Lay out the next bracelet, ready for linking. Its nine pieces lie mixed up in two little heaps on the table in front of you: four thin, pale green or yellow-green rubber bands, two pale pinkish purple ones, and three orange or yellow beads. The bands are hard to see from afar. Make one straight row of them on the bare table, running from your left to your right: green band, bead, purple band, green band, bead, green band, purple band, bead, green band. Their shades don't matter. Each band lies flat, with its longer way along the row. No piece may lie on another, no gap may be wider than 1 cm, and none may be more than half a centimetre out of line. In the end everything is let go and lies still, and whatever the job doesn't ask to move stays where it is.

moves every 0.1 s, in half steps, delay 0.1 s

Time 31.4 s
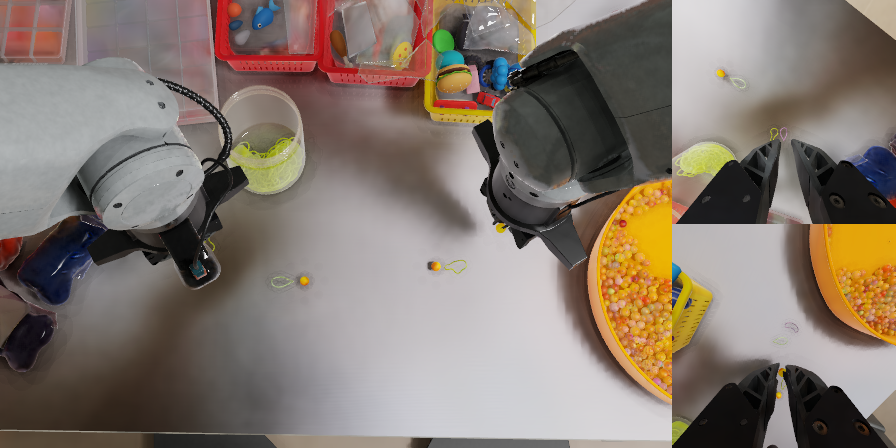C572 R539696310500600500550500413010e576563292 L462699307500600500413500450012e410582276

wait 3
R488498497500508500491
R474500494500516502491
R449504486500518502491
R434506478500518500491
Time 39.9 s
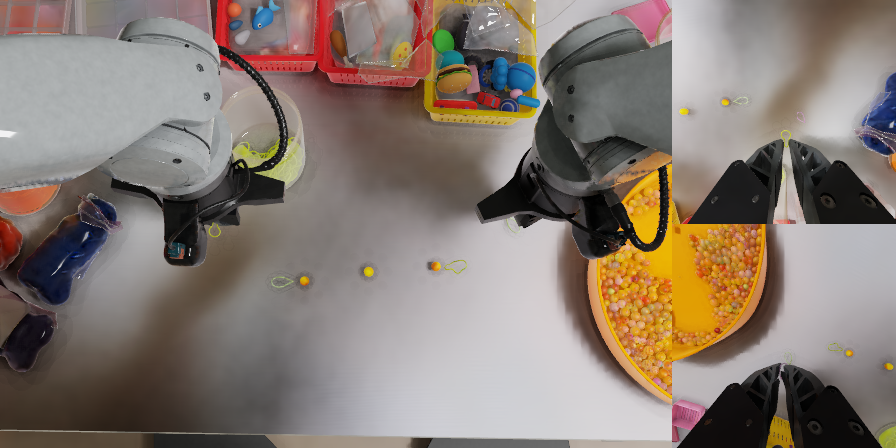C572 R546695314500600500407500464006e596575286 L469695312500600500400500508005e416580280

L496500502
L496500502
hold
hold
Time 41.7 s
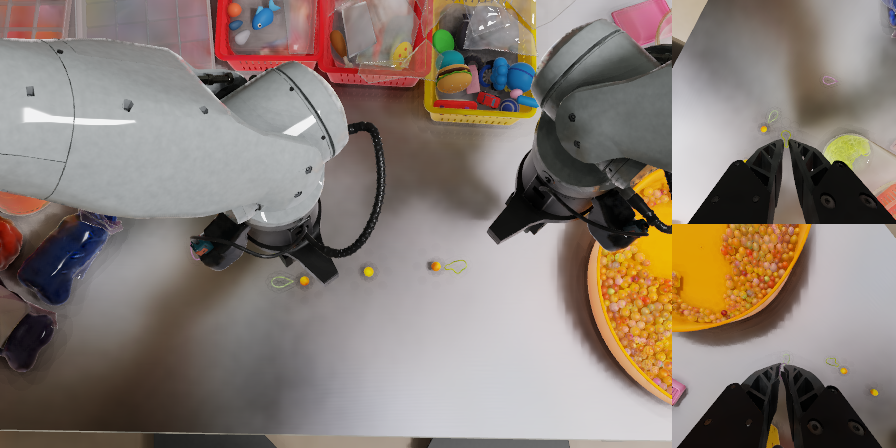C572 R546695314500600500422500438006e596575286 L489697306501600500443500582005e431580288

R500498502500486500494 L560518479500530500496
R502500502500490500494 L554514477498526500496e565494516
R502500502500488500494 L542512482498528500496e563484511
R502500502500484500494e485484507 L535512491502536502496
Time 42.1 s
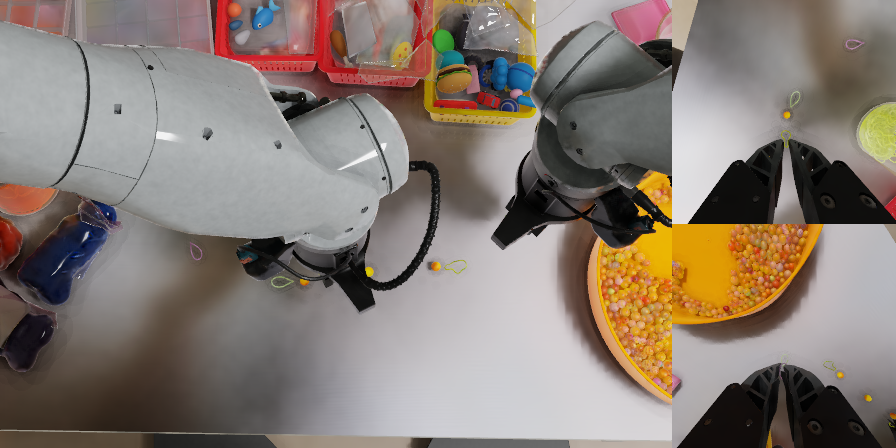C572 R546695313500600500428500430006e596574286 L499700302501600500461500592005e441581291

R502500504500484498494e481480506 L527510492502538500496
R503498506502484498494 L515506491500538500496
R502498504502484500494 L502512496498538502496e542478500
R502500502500484500494 L500518500500540502496e548478500
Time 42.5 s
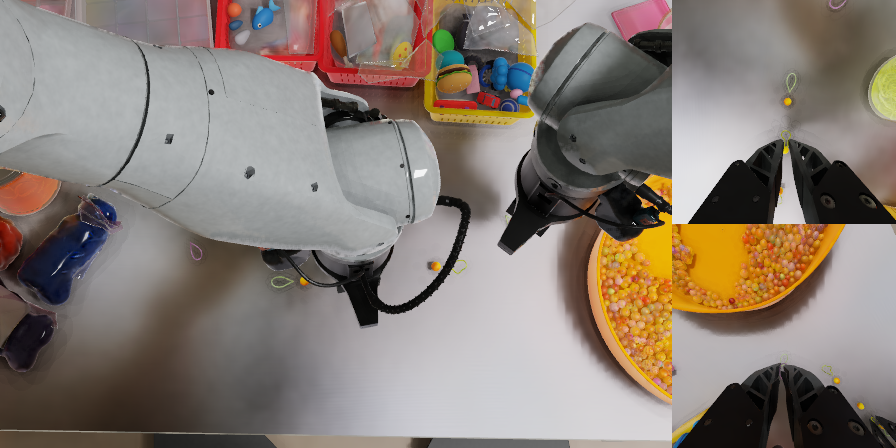C572 R545695314500600500437500422006e594572287 L504703300501600499489501599005e448579292

R498500500500484498494e481484506 L494518503502522502496
R498498500500484498494e477480508 L496514500
R498498502502482500494 L500508498498500500515
R496500500502484500494 L500506498500502500515
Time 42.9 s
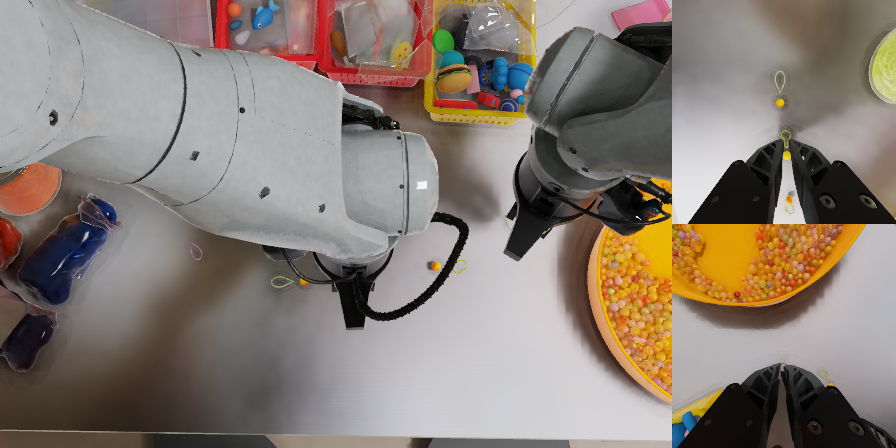C572 R545695313500600500447500415006e591570288 L503705301500600500499500600008e453578292

R490500497500484500494 L500500498500502500511
R486500497500482500494 L500496498e512488497
R478500494500482500494e471488514 L502484498e512478495
R471502489500482500494e465488515 L500474498
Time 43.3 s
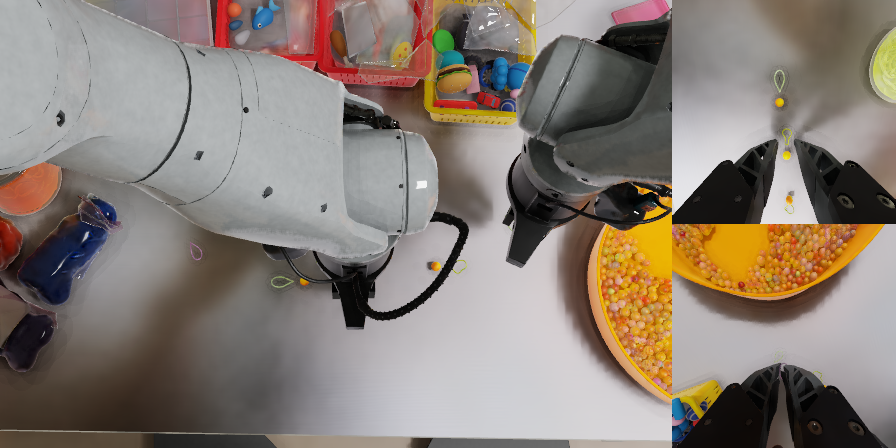C572 R542696312500600500458500409006e588570290 L503704301500600500499500600019e452577291

R455506482500482498494 L480480500500488500500
R442510475500484500494 L461488505500476500500
R454508478500488500494 L467494505500482500500
R456512478500490500494 L459494505500484500500
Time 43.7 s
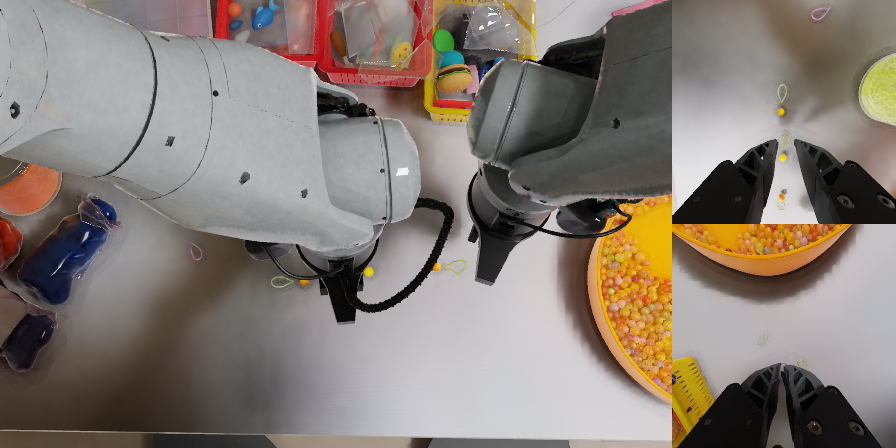C572 R533697308500600500467500405006e580570294 L498701302500600500488500599019e448574290

R444518475500488500494 L441492507500478500500
R446518475498488500494 L443492507500480500500
R457516482500486500494 L443494507500478500500e465484489
R463516487500486500494 L435494508498474500500e457484484
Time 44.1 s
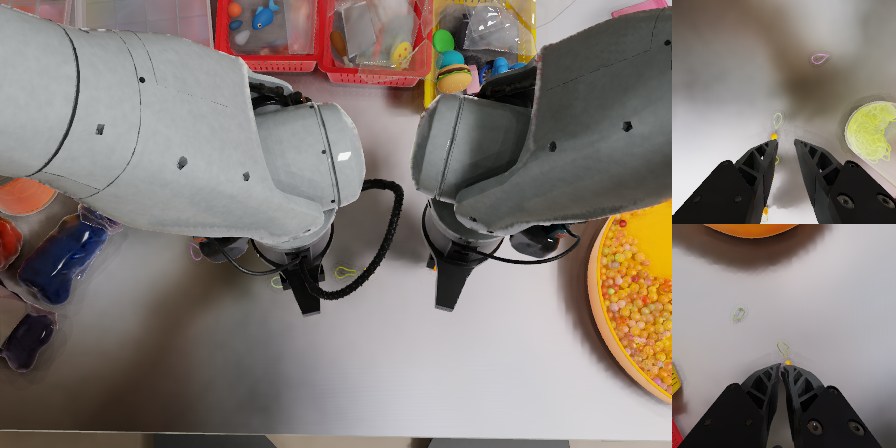C572 R524700304500600500474500403006e574573297 L488700303501600500475500597019e441572289

R475512490500490500494 L449496508500482502500
R484506497500488500494 L459496507500480500500
R490504499500484500494 L455496504500472500500
R494512501500474500494 L451498508500468500500
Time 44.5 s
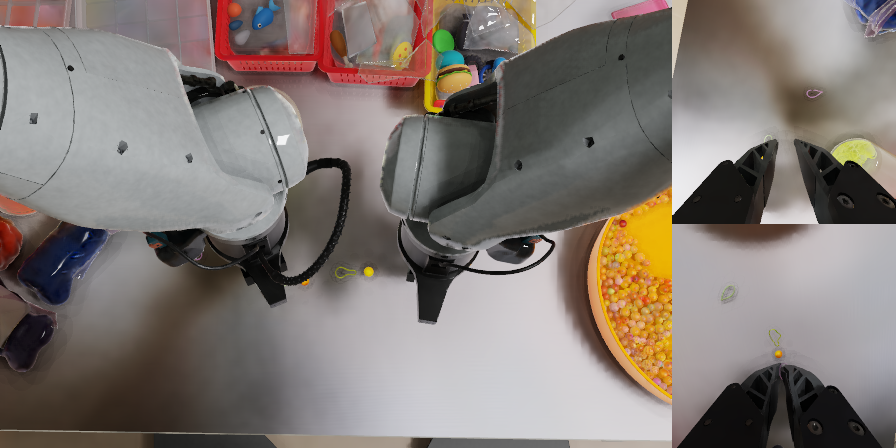C572 R519701302500600500485500401006e569575298 L476699305500600500457500590019e433570286

R498520502502464500494 L461500505500470500500
R504520502500478500494 L467500505500470500500
R504516500 L474498504500470500500
R502510504500500500514 L478498502500470500500
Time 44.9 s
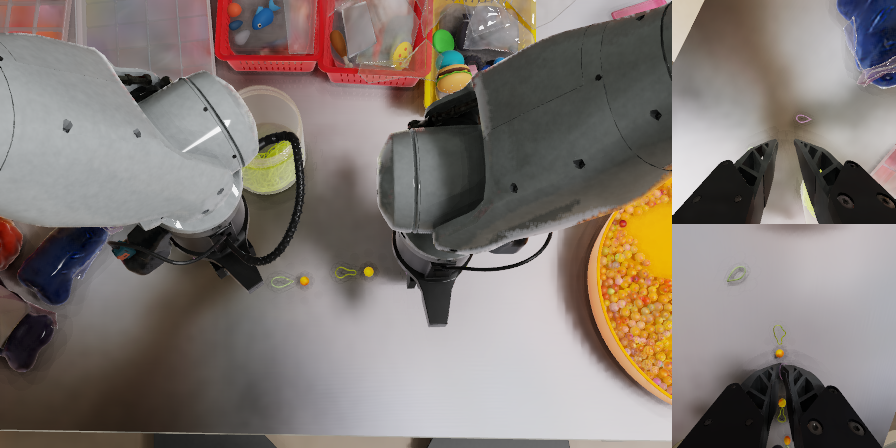C572 R519705302500600500500500400006e566575299 L469699306500600500437500578019e427570284

R502506502502500500513 L482500502500470498500
R502500502502500500510 L486500503500470500500
R502496498 L488500501500468500500
R500484500 L492500501502470500500e479510492
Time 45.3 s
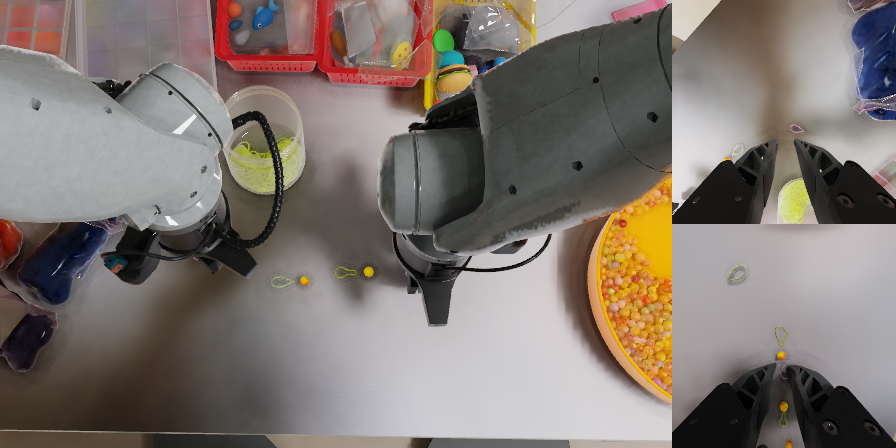C572 R519705302500600500501500400018e566575299 L466699306500600500421500562019e423571282

R500474502 L492500501500470500500e479512492
R523476514500512500500 L496500500500470498500
R544482524500524500500 L494500503500470498500
R562486529500530498500 L494500501500470498500
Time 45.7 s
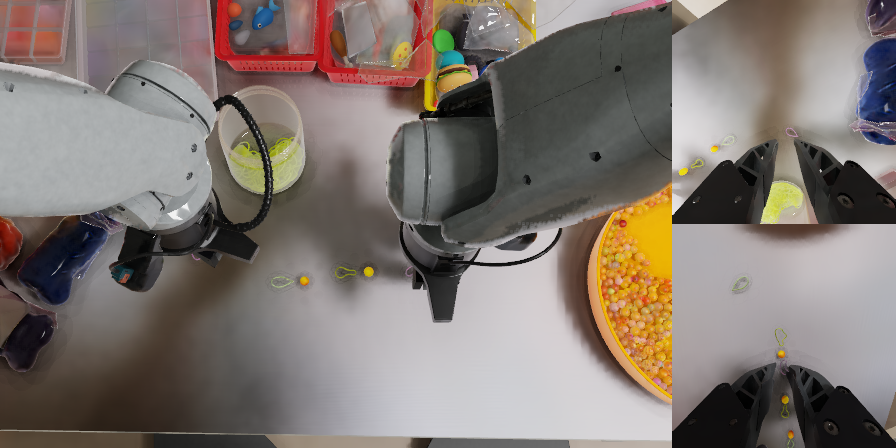C572 R523701304499600500492500400018e571572297 L464699306500600500409500542019e420572281

R566488530502530498500 L496500502500470500500
R558490529502530500500 L496500500500470500500
R548494522500530500500 L498502502502470500500
R538496521500530500500 L496500502500470500500
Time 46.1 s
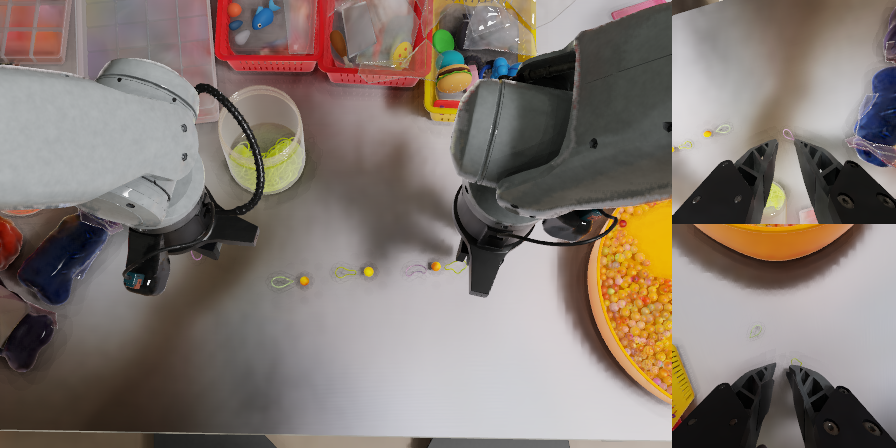C572 R533699308500600500473500404018e579571294 L463699307500600500403500523019e418573280

R534496521502530498500 L498500498500470500500
R529498517502530498500 L500500500500470500500e483514492
R525498514500530500500 L502500498500470498500e483516492
R521500512500528500500 L504500500500468498500
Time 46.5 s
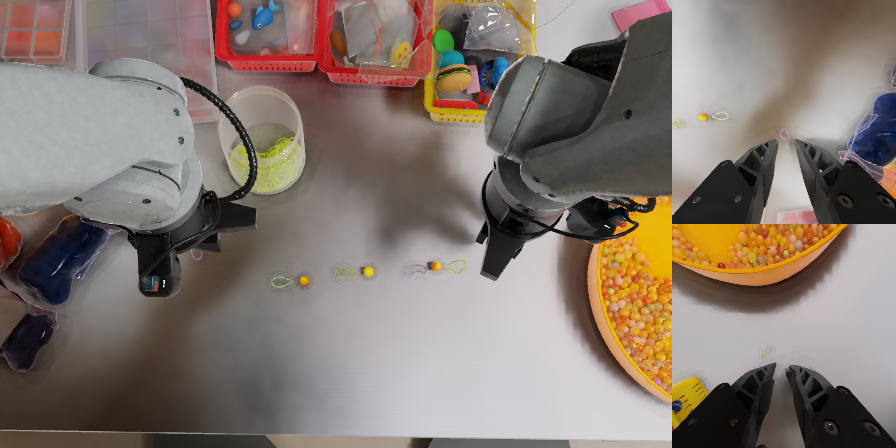C572 R539699311500600500453500412018e585571292 L462699307500600500400500501019e416575279

R517500512502528500500 L500500500500470500500
R513500509502530500500 L500500500500470500500
R509500507500528500500 L500500500500470500500
R505500506500516500500 L502500500500484500500
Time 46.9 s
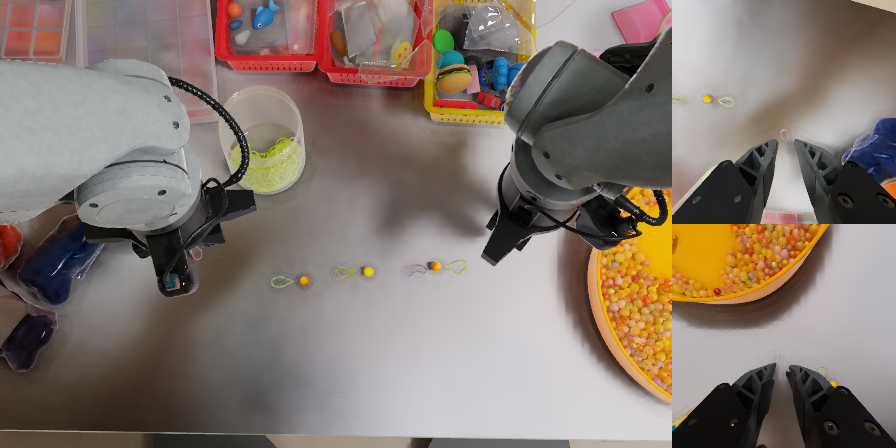C572 R542699312500600499433500425018e588572291 L462699306500600500403500475019e414577278

R505500508502518500500 L502500500500482500500
R507500509502526500500 L500500502502472500500e487514493
R507500507500528500500 L500500502502470498500e483518490
R507500507500528500500 L504500498500470498500
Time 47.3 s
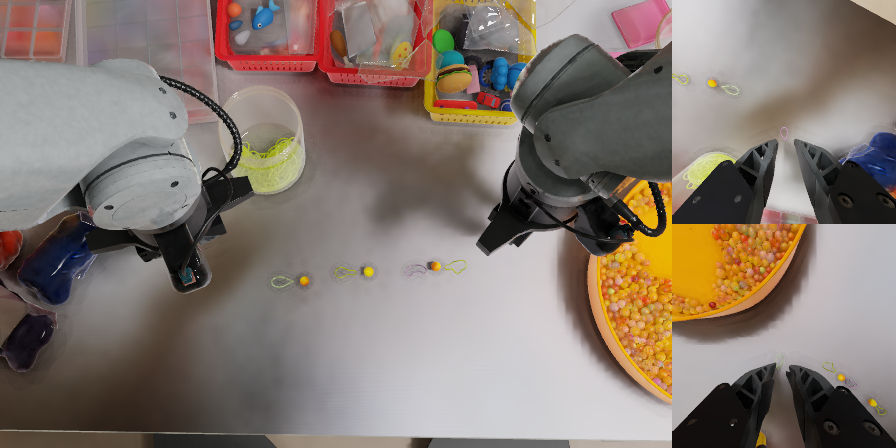C572 R544699313501600499422500437018e590573290 L462699307500600501409500459019e413578278

R503500506502516500500 L502500498500482500500
R502500504
hold
hold
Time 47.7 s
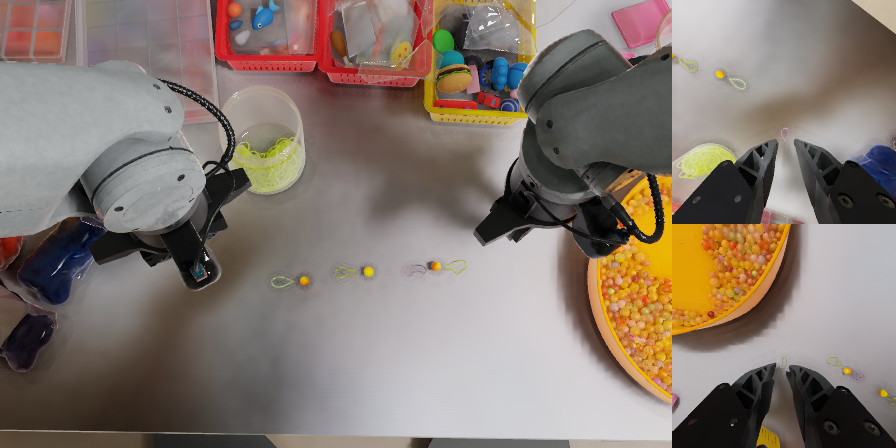C572 R544699313501600500418501443018e590574290 L462699307500600501412500452019e412580278

hold
R500516502 L502516498
R500532504 L502530496498502500500
R500530502 L502530498
R500522500 L500522500
R498516502 L500516500
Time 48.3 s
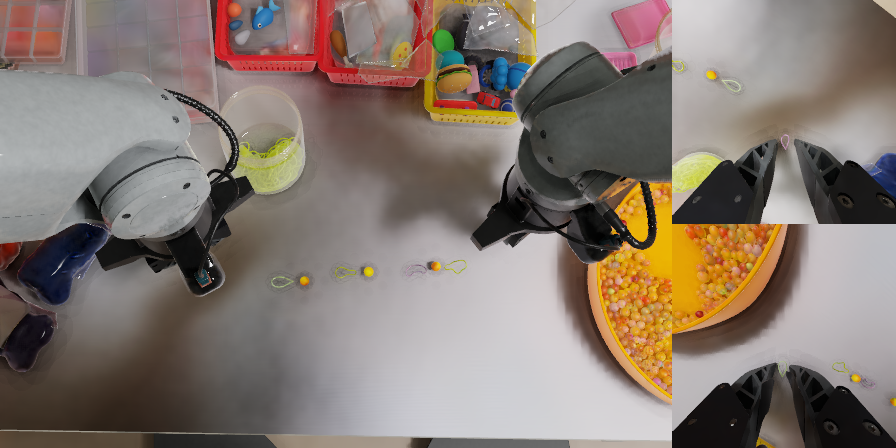C572 R544704313501600500418500443018e589577291 L463704306500600500412500452019e413583279

R500512502 L500514500
R500508502 L502510500
R500506502 L502506500
R500502504500500500482 L500502500502500500481
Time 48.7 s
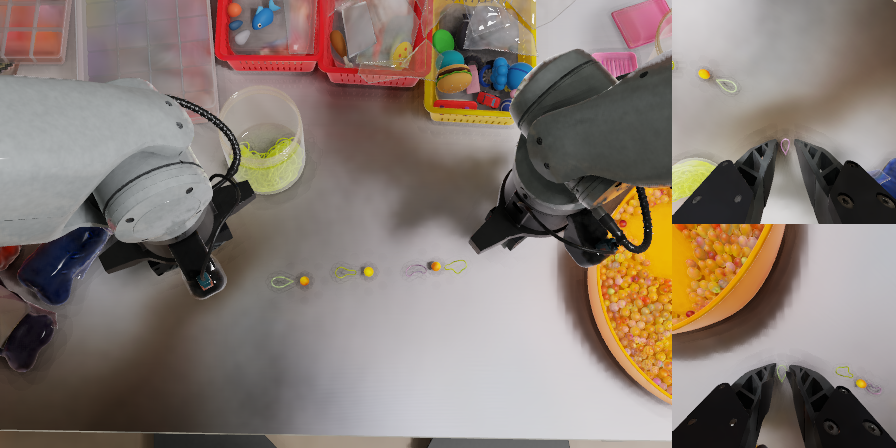C572 R544706313501600500418500443018e588578292 L463706306500600500412500453019e414584279

R500500504500500500482 L500502502502500500481
R500500504500500500492 L500502500500500500492
R500500502500500500494 L500500500500500500493
R500500502500500500494 L500500500500500500493
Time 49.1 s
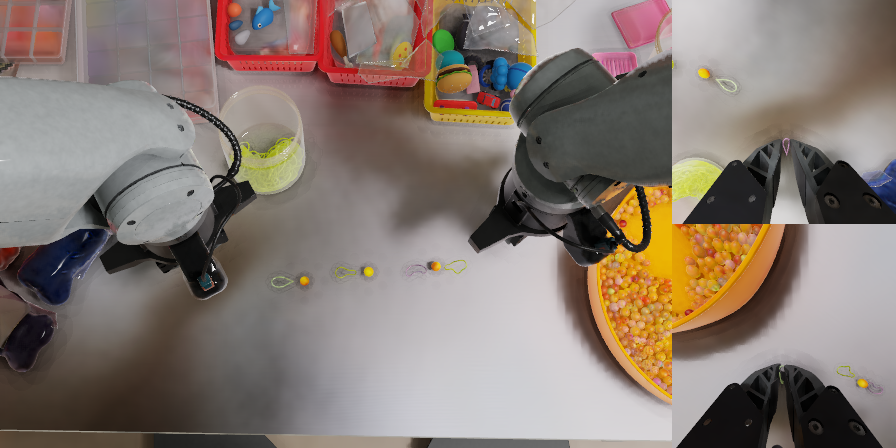C572 R544706314500600500418500443007e588578292 L463706306500600500412500452008e414584279

R500500500500500500494 L500502500500500500493
R500486500 L500486500
R500472500 L500472500
R490458499502490500494 L505456508500510500493
R482450496502480500494 L513450515500520498493
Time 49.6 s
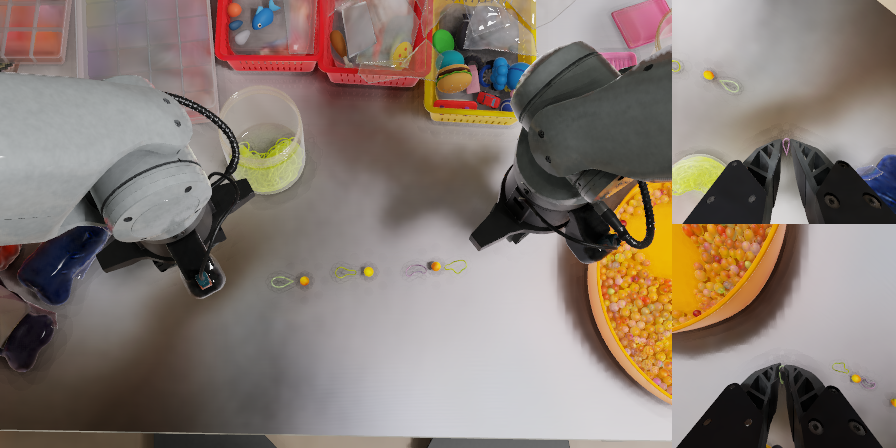C572 R544702313501600500418500442007e589576291 L463703306500600500411500454008e413582279

R480458496500468502494e509480489 L515458517502530498493e497482494
R482470498500462502494e505486492 L511470515502538500493e500490498
R490486497500480502494 L507486507500522500493
R496494500 L504494504
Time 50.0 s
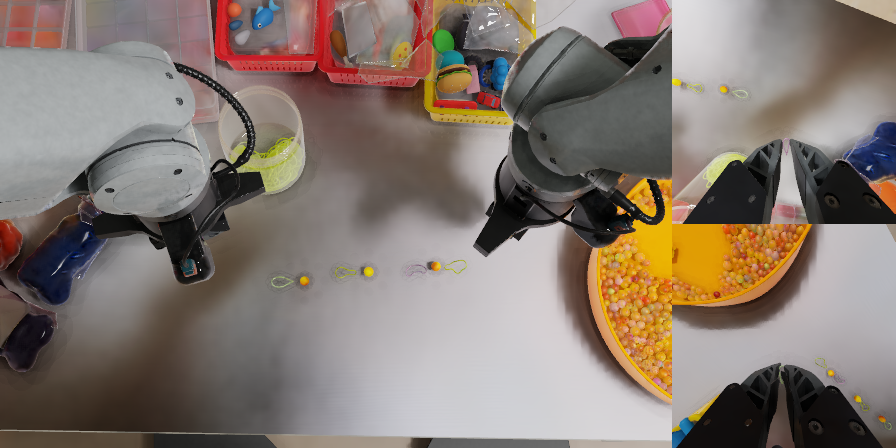C572 R541696313500600500432500427007e590572290 L465696308500600500404500473008e413578278

L502496502
hold
hold
hold
hold
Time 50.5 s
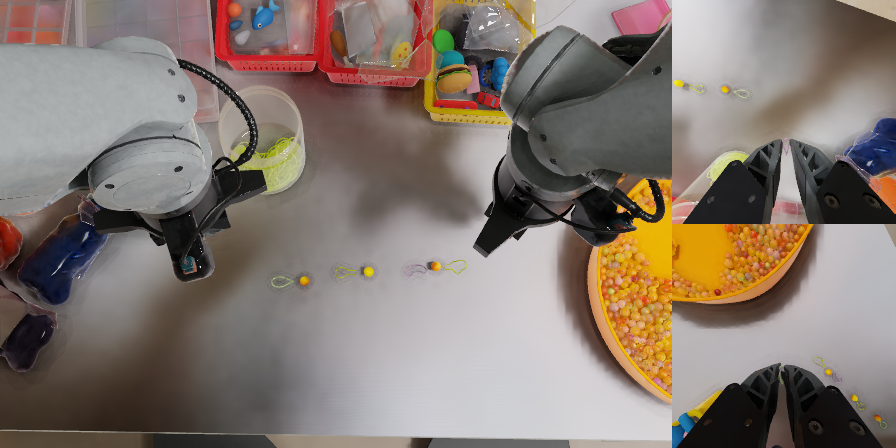C572 R540695313500600500433500426007e589572290 L465695309500600500403500474008e413578278

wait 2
R485502493500486500494 L500500500500512500493
R471502487502472498494 L500500500500524500493
R448504477500468500494 L500502500500526500493
R436510470498470500494 L498502500500524500493
R448510477498478500494 L498500500500518500493
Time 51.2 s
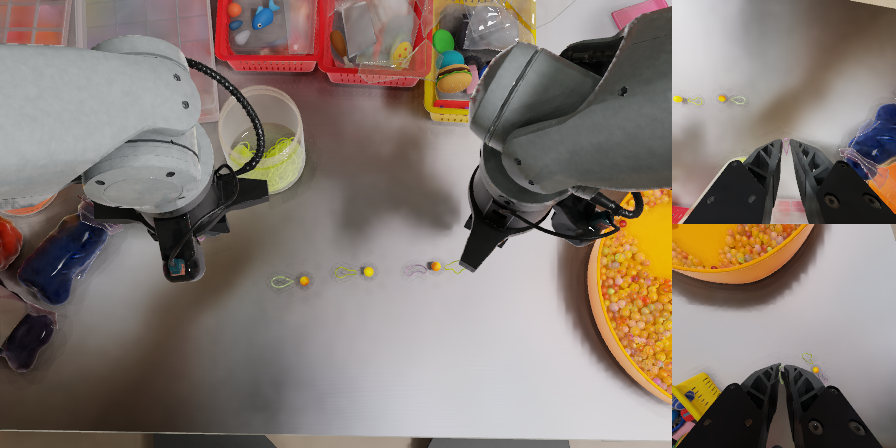C572 R533695310500600501447501415007e584572292 L465695309500600500400500490008e414577278

R448514475500480500494 L498500500500516500493
R440518475500478500494 L500502500500518500493
R438520475500476500494 L500502500500518500493
R446520479500474500494 L500500500500522500493
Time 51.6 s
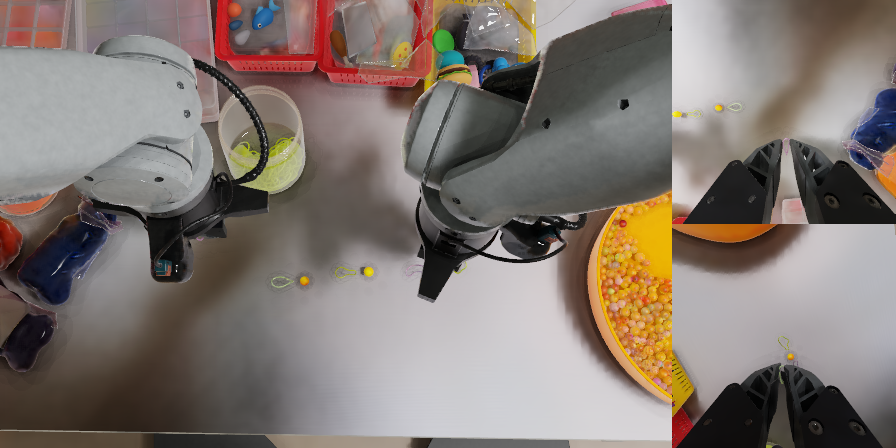C572 R522698305500600501462501408007e575574297 L465695309500600500400500504008e414577278

R452522480498468500494 L500500500500526500493e494506497
R467516487498466500494e451500510 L500502500500528500493e492508497
R482510494500468500494e461490505 L502502498500528498493
R496512502502466500494 L502502498500528498493
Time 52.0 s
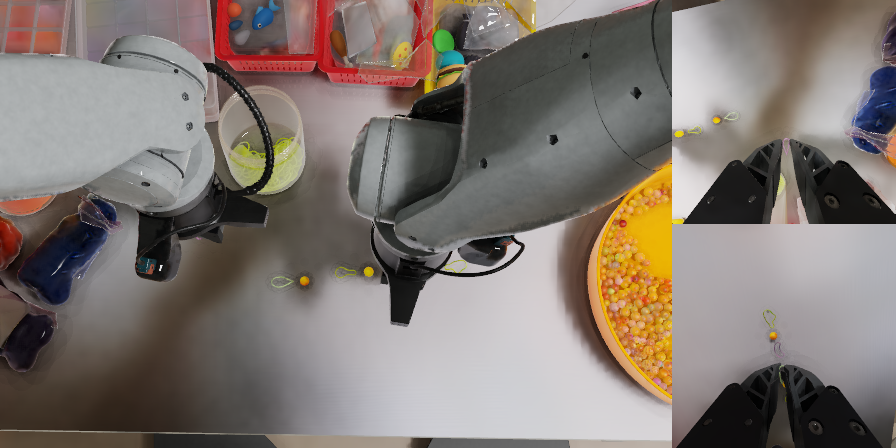C572 R513702301500600500487500401007e565576299 L465695309500600500404500527008e414577278

R500518504502462500494 L502500498500526500493
R504518502500478498494 L502500496500526500493
R502516502 L504502496500528500493
R500512502500500500514 L506502497498528500493
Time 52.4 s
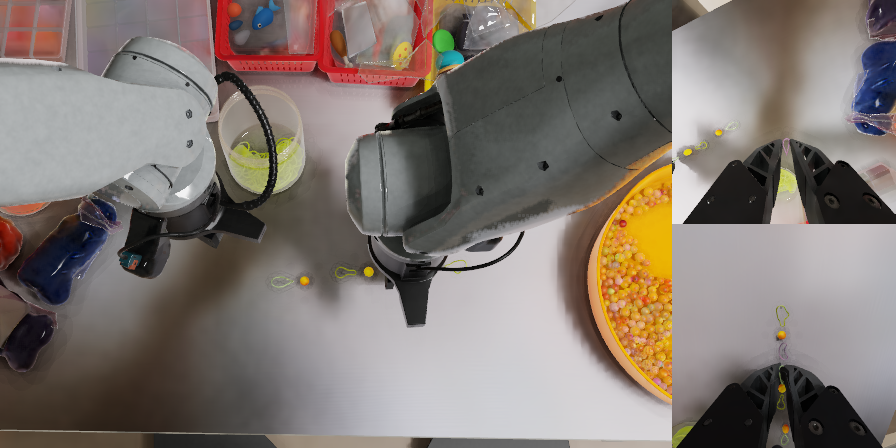C572 R513704302500600500504500400007e561575300 L466695309500600501410500543008e414577279

R500508500500500502512 L508502495498528500493
R500500500500502500509 L510502495500528500493
R502496500 L515502493500528500493
R500486500 L525502488498530500493
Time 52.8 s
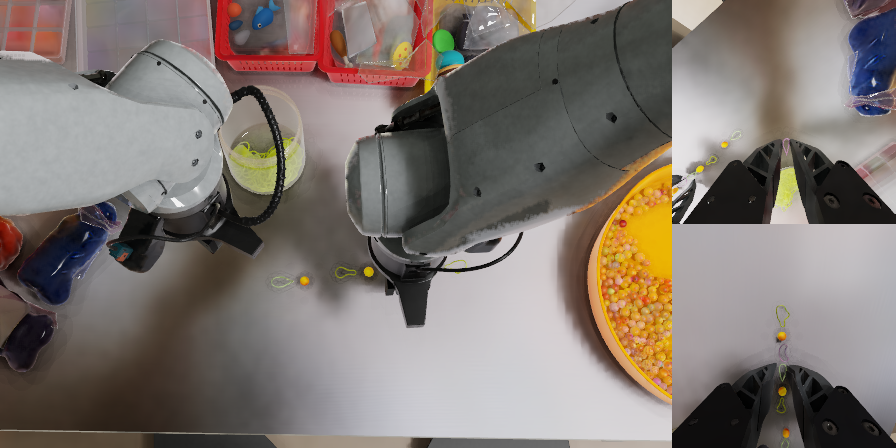C572 R513705302501600500504500400018e561575300 L468695309500600501423499563008e416577280

R498474500 L533504487498530498493
R516464503 L550508482498528498493
R534460505 L564512477498526500493e560494531
R530472507 L550510482500518500493e554486525
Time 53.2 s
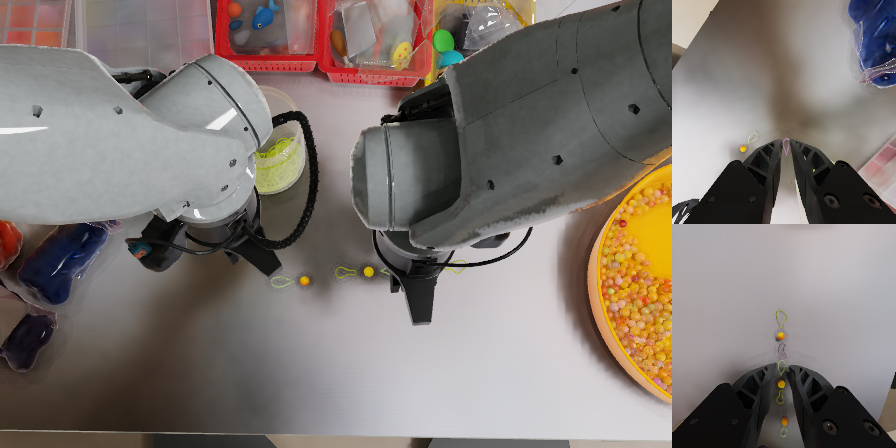C572 R515700302501600500504500400018e563571298 L476696306500600500436500577008e420578282

R536470505500500502500 L541512486500516500493
R548460504 L550518482500520500493
R549460508 L554518481500518500493
R545460508 L548518484498522500493
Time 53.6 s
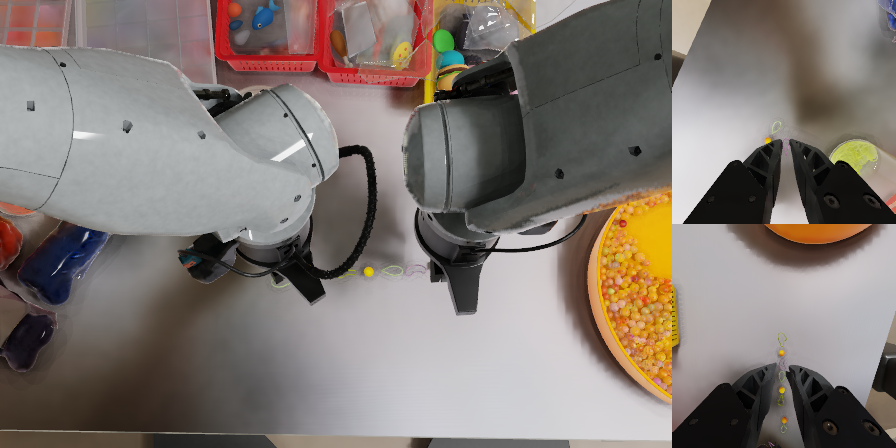C572 R525692303500600500504500400018e572563294 L487699302500600500448500586008e432578288

R548460506502498500500 L543518488500526500493e555500517
R543464508 L531514489500528500493e547490510
R538470507 L512508495500530500493
R530476505 L500512500500532500493
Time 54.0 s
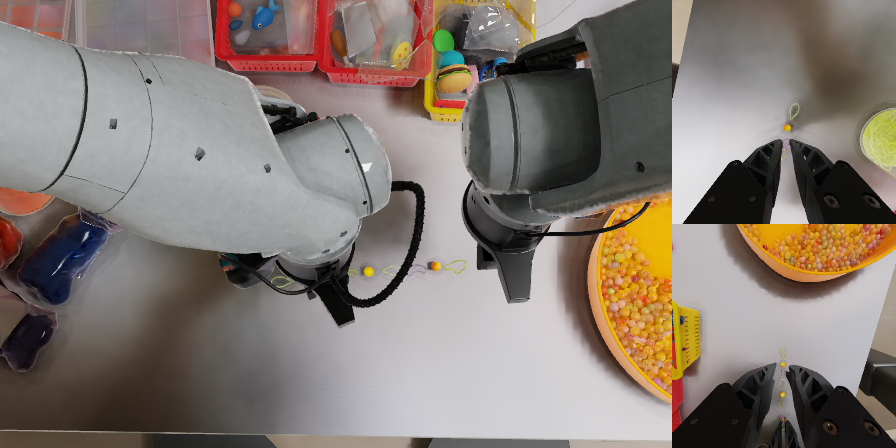C572 R533685304500600500506500400018e578556288 L494702300501600500467500595008e441578290

R526480504 L498520500500536500493
R520484504 L498518498498520502493e528494504
R518488504 L496516498e524496504
R514490501 L496510502500500500514
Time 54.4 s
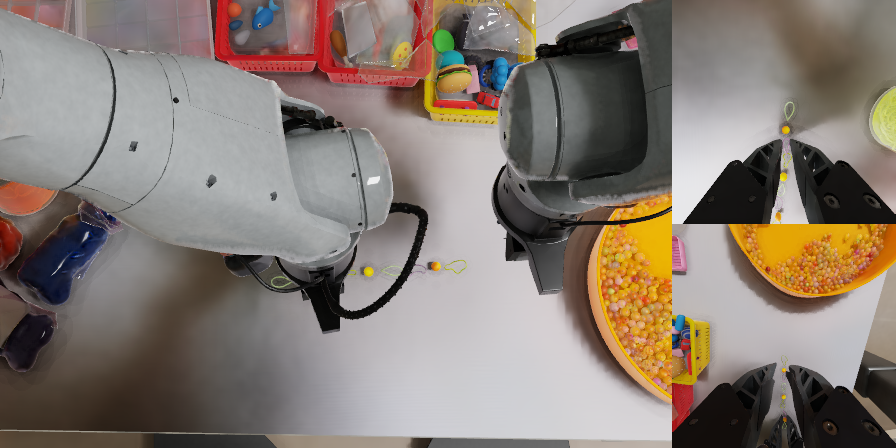C572 R538681304500600501506501400018e582553285 L494705300500600500483500598008e444578291

R512492501500498500500 L496506502500500500511
R510492501 L498500500500500500507
R508494501 L500496500
R508494501 L500484500
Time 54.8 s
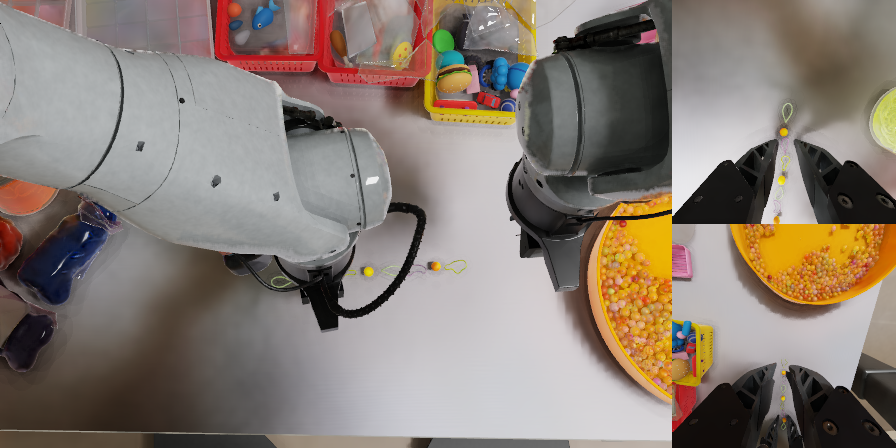C572 R540680304500600501507501400018e583551283 L494705300500600500483500598018e445577291

R508494501 L500474498
R506496501 L490472499500502500500e499464492
R506496501 L480472498e495462490
R506498501500498500500 L462462497500504500500
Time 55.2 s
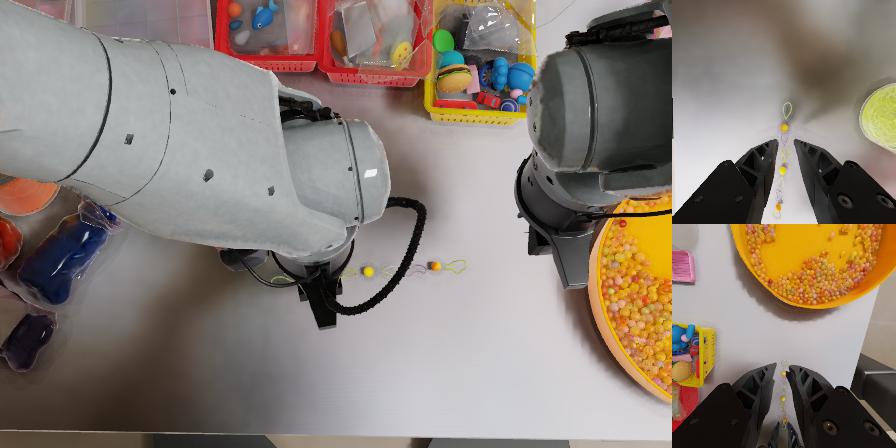C572 R541679305500600501507501400018e584550282 L493700300500600500483500599018e444573289

R504498500 L454450494
L466464499
R502498500 L466466499500502500500
L456458494
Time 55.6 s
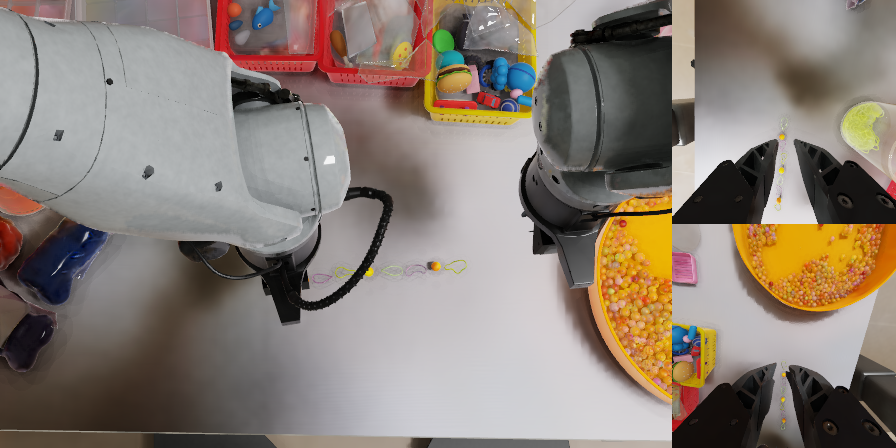C572 R542678305501600501508501400018e584550281 L486693299500600500486500599018e439564286

L462464497
R502500498 L468470497500502500500
L468470495
L470472497
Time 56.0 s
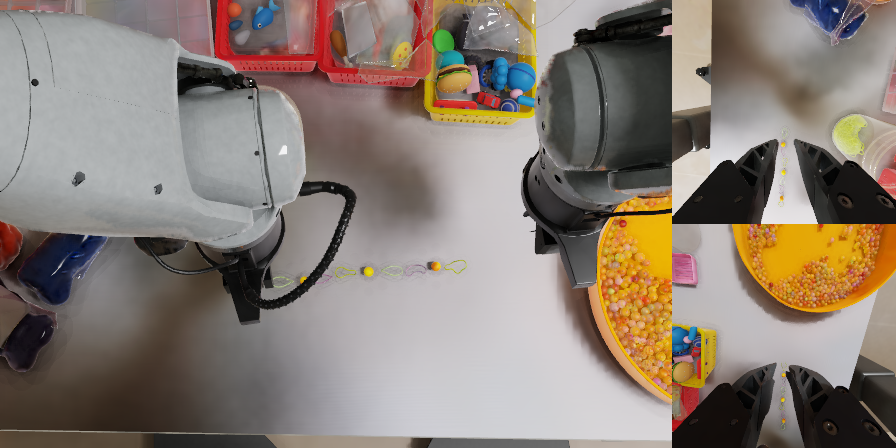C572 R542678305501600501507501400018e584550281 L478685299500600500488500599018e433557280

R500500500500498502500 L476478498500502498500
L484486499
L486490497
L488490497
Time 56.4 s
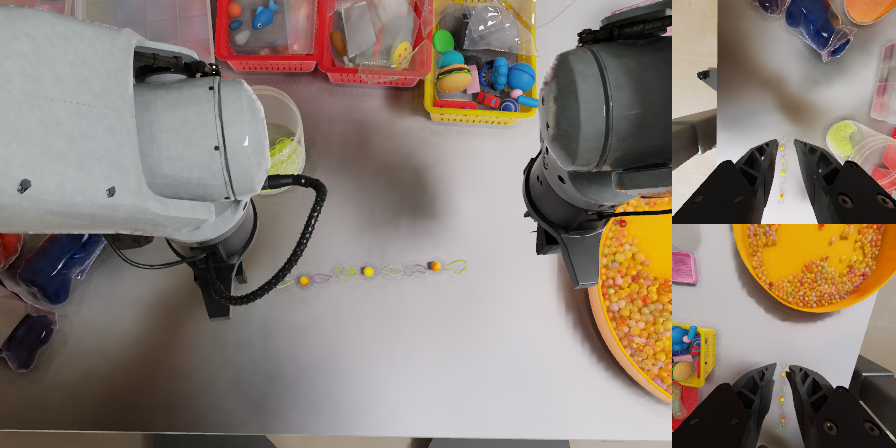C572 R542678305500600501508501400018e585550281 L474681298500600500489500599018e429553277

L488490497
L490492499
R500498500 L492494497500502500500
L492494497
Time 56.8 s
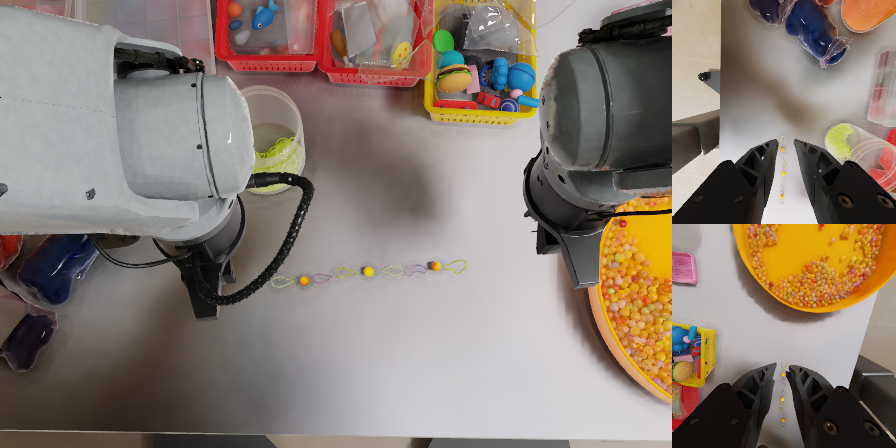C572 R542678305500600501508501400018e585550281 L472679298500600500489500599018e428552275

L494496497
L494496497
L494496497500502500500
L496498498
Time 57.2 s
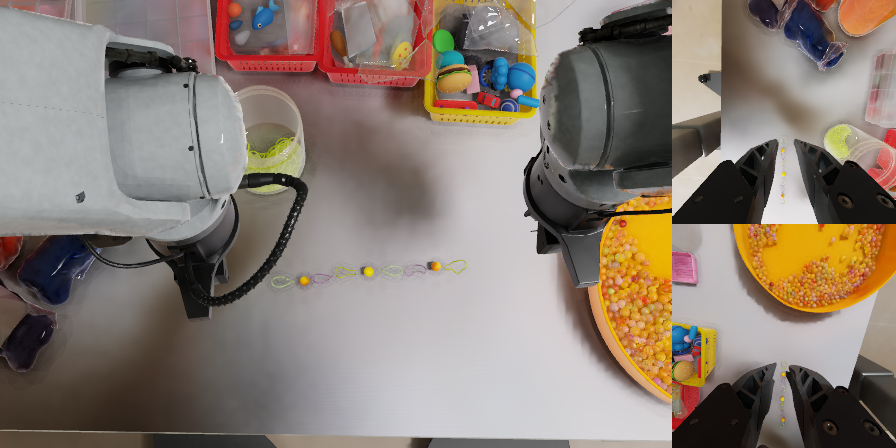C572 R542678305500600501508501400018e585550281 L471678298500600500490499600018e428551274

hold
hold
hold
hold
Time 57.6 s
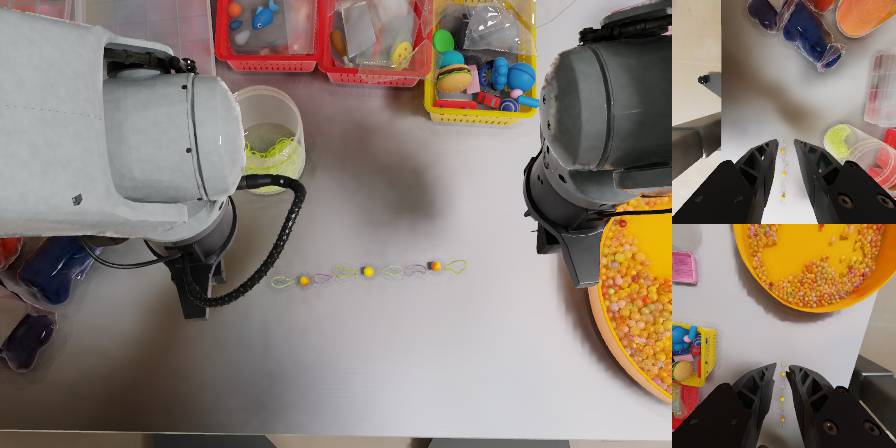C572 R542678305500600501508501400018e585550281 L471678298500600501491499600018e428551274

hold
hold
hold
hold
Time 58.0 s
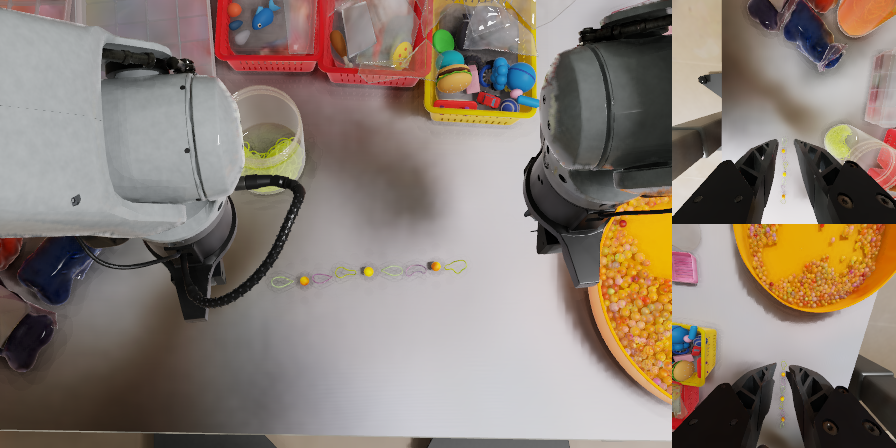C572 R542678305500600501508501400018e585550281 L471678298500600500490500600018e427551274

hold
hold
hold
hold
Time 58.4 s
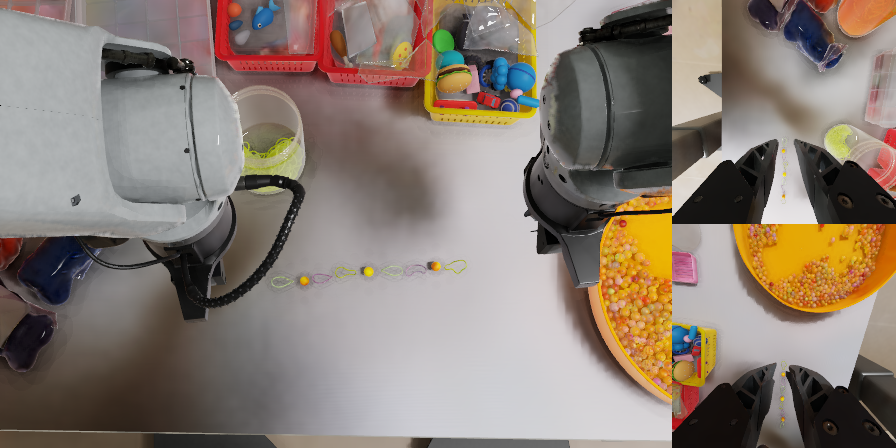C572 R542678305500600501508501400018e585550281 L471678298500600500490500600018e427551274

done
